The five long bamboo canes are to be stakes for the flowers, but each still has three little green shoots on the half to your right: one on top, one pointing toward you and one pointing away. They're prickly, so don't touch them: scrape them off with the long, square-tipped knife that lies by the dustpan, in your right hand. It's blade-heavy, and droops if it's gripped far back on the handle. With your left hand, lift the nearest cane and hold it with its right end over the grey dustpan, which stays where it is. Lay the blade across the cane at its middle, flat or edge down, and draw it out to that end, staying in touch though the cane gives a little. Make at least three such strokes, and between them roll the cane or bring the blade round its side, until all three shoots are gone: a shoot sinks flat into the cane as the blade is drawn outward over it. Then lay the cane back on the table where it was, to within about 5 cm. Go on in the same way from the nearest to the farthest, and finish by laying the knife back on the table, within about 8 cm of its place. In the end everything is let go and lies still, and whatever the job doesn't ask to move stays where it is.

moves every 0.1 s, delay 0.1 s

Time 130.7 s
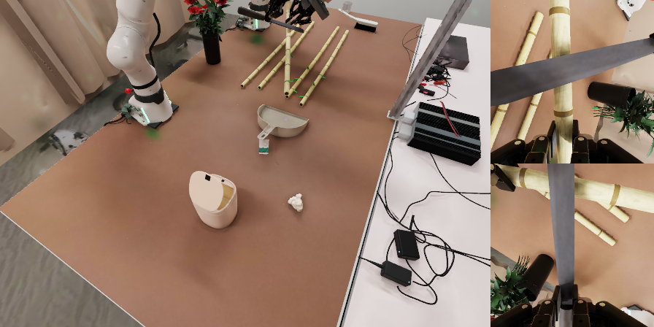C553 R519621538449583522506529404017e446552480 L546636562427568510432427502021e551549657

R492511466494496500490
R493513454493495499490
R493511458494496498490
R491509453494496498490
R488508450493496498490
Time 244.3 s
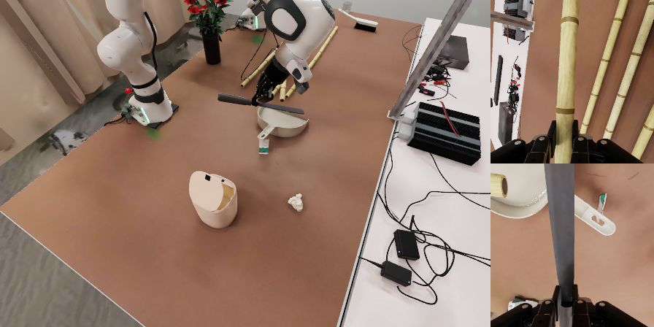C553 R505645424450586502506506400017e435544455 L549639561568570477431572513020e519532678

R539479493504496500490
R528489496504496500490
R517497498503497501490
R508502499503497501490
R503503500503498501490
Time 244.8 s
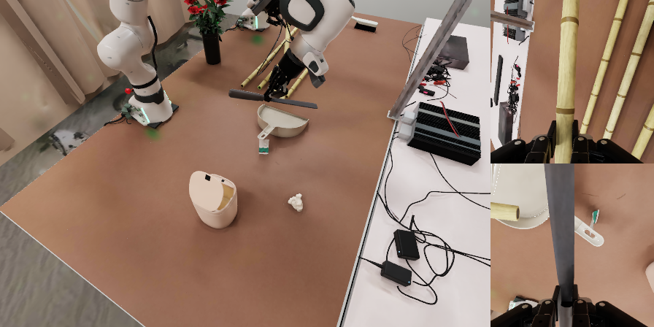C553 R515639422450587503507507401017e440549453 L549639561568570477431572513020e519532678

R501501500502498500490
R501500500502498500490
hold
hold
hold
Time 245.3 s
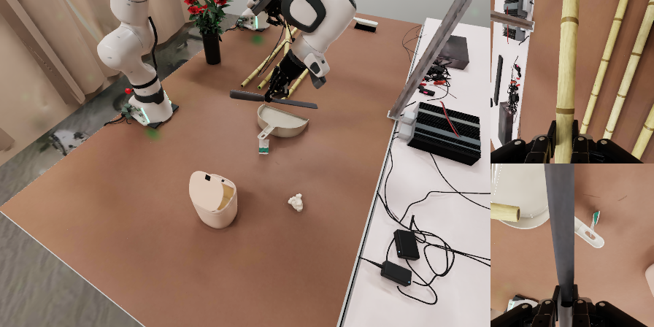C553 R515639422450587503509508401017e441550453 L549639561568570477431572513020e519532678

hold
hold
hold
hold
hold
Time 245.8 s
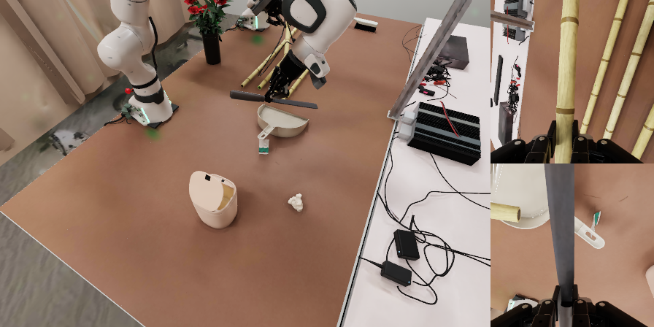C553 R515640422450586503509509401017e442550453 L549639561568570477431572513020e519532678

hold
L500501500502501503490
L501501501503502507490
L502502501506505513490
L506500499508508517490
L510496499508509520490
L512494499508509521490
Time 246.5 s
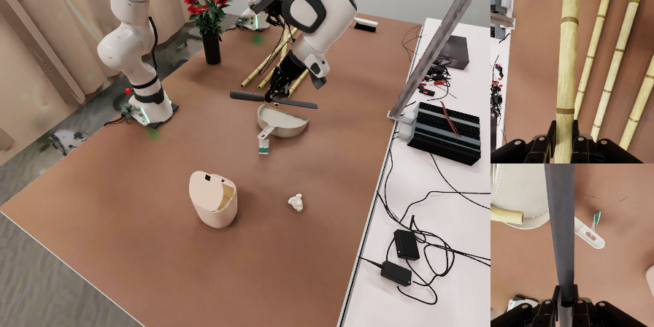C553 R515640422450586503509509401017e442550453 L549642562555581482421558521020e520532679

L510494499508510521490
L508495498508510521490
L507496497507510521490
L508497496507510522490
L515498498507510522490
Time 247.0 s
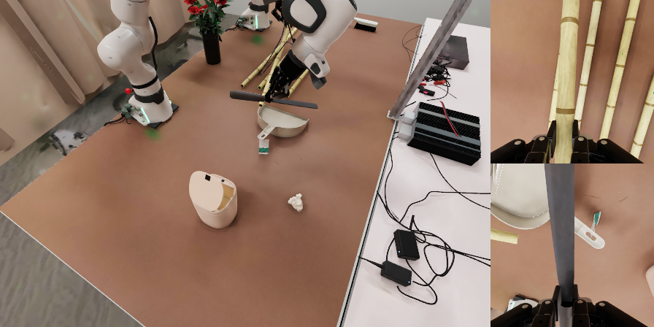C553 R515640422450586503509509401017e442550453 L550641564527596488411530534020e522532681

L521499500508509521490
L533502502507508518490
L541505503506507516490
L544508504505506514490
L547508505504505510490
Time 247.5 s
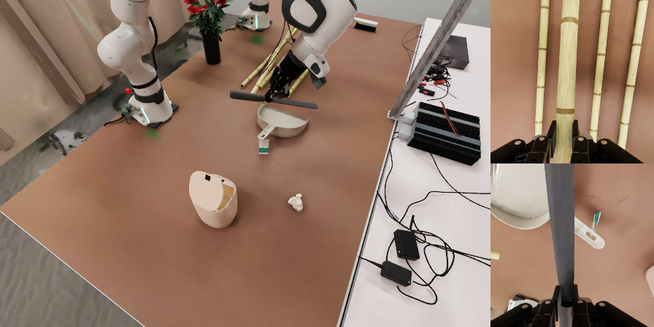C553 R515640422450586503509509401017e442550453 L560641569504600496410505544020e527533679

L548508505502504507490
L548507505501503505490
L535505502500502504490
R493501499500501500490 L536504504500502503490
R486502498499503499490 L538504505499501503490
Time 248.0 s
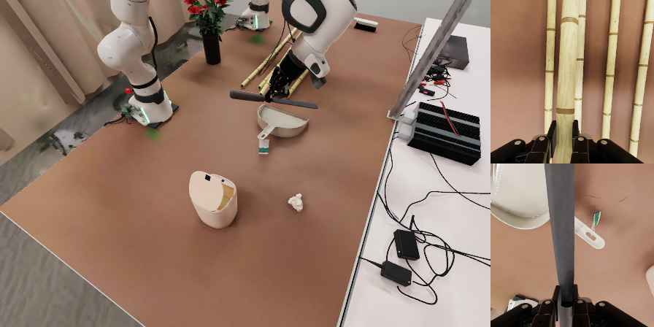C553 R515640422450586503509509401017e441550453 L576643573499600499411499545020e532534677

R479503497499505499490 L544505507
R480503498499505498490 L537504505
R470504498498508497490 L540505506
R462505498497510496490 L541505506
R452506497497512495490 L546506507
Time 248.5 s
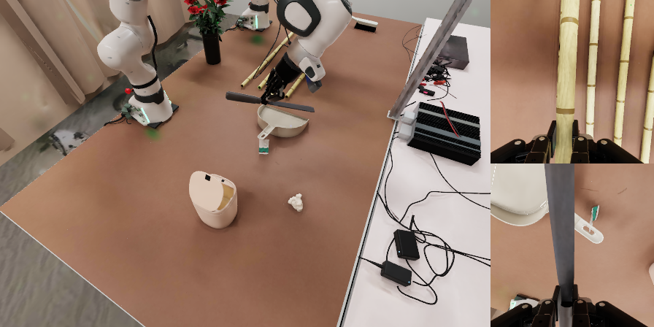C553 R510641420450587506503509400017e438547453 L588645577498600499411499545020e535535676

R459504499497509495490 L538505504
R455504500497510495490 L540506505
R453505500497511495490 L542506506
R449507500496513495490 L548507508
R458507501497510495490 L539505506
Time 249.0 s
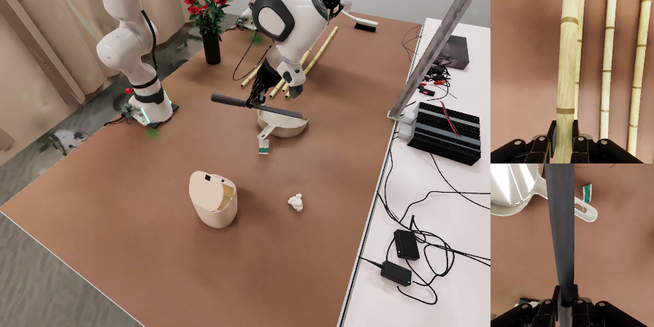C553 R496642417454588510491507401017e427540455 L602646582498600499411499545020e540536675

R456507500496511495490 L541508506
R454507500496512495490 L542511506
R450508499496513494490 L546514508
R460506501497510495490 L537512506
R458506501496510494490 L530520503
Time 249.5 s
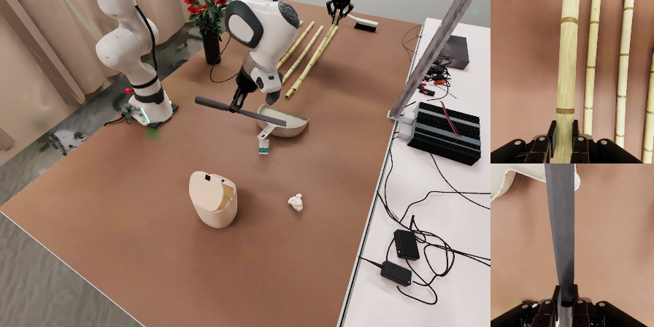C553 R481645414459590514478505403017e415534458 L615649586497600499411498545020e545539673

R457506501496511494490 L522528500
R452507500495513494490 L519535498
R462505502496510495490 L517529497
R460506502496510495490 L516530498
R458507501495511494490 L514531499
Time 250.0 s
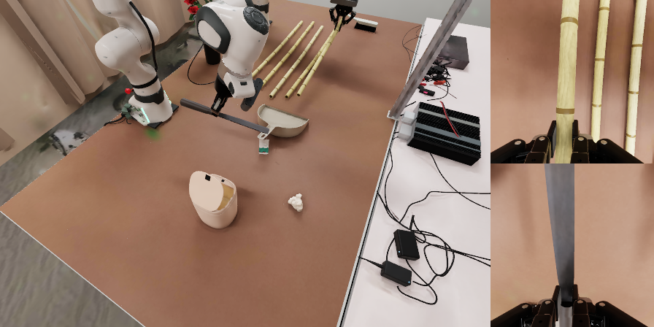C553 R469647413463592516468504405017e405531461 L618658587496600500411496545020e549541670

R453509499495513494490 L513533499
R462507500496510495490 L512526500
R461510500495510495490 L511528502
R461514500495510495490 L511529504499502498490
R457518499494511495490 L511531505499502498490
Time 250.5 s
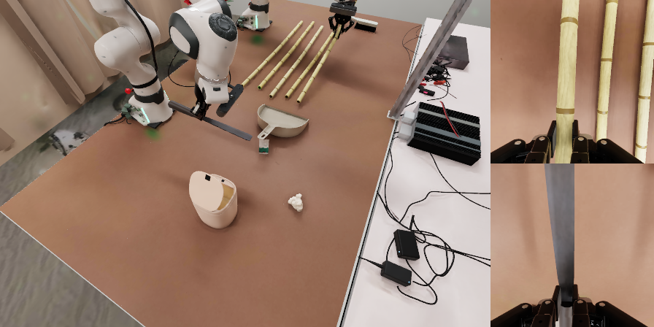C553 R455650411470593519454504411017e395530465 L619668586495600499411496545020e554545667

R456526498494510496490 L512536506499502498490
R458531497494509496490 L512539507499503498490
R465530498494507497490 L512536507499503498490
R473535499494505498490 L512538507
R479539499494503499490 L512539507
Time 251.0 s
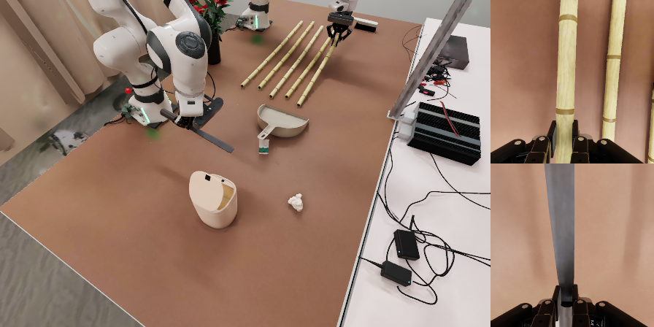C553 R442661410477595521444505417017e390530466 L620680587495600499411496545020e557548664

R485536499494502500490 L512535507
R488542499495501501490 L512533507
R492546498496500501490 L512530507
R493544497497499502490 L512525507500502497490
R494547497497499502490 L512522506500502497490
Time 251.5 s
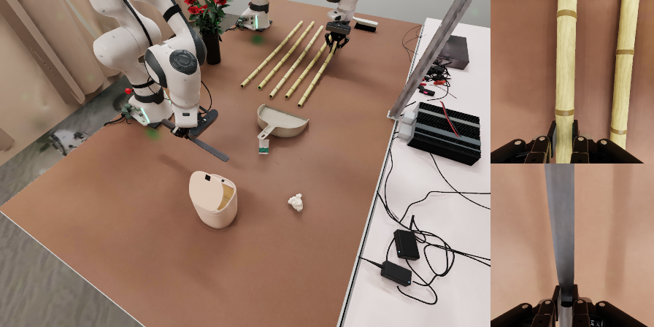C553 R440674410479596519442504419017e395530462 L620690588495600498411496545020e561553661

R495550498 L512521506500502497490
R496540499 L512517505500502498490
R496534501 L512512505500502498490
R497528502 L512508505500502497490
R499523502 L513506504500502497490
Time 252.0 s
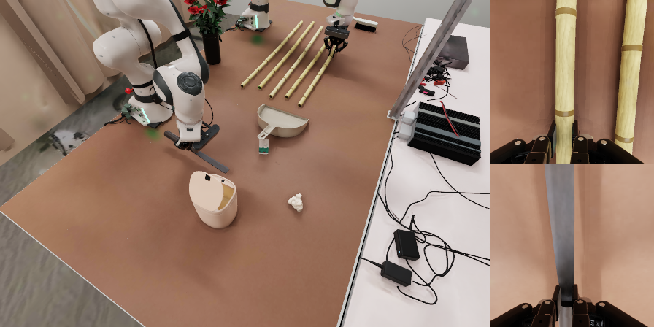C553 R438689409477596518442501418017e405533454 L620694588494600498411496545020e562555659

R501520503 L512505504500502497490
R501514503 L512505504500502497528
R501509504 L510505504500501498528
R502505503 L507505503500501499528
R503503503 L503503501500501500519
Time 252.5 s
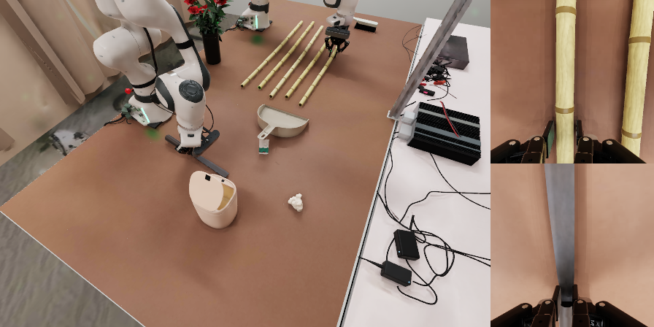C553 R438693409476596517442500419017e409534451 L623695589497600499411498546041e563555659

R503502503 L501502499500501500507
R503502503 L499500497
R502502504 L499499497
R500502504 L499499497
R499502504 L498500498
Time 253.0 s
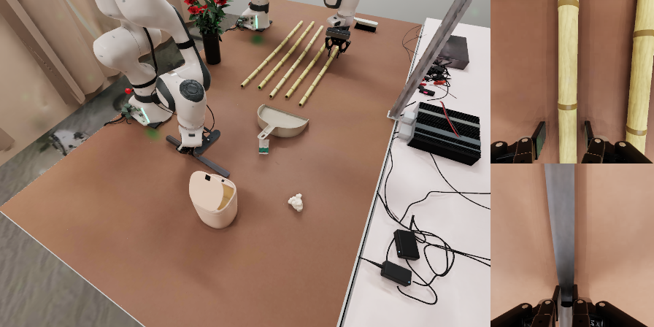C553 R439693409477596517442500418017e410534451 L624696589497600499412498547048e564555659

R498502503 L498500498
R498501502 L497500499
L498500499
hold
hold
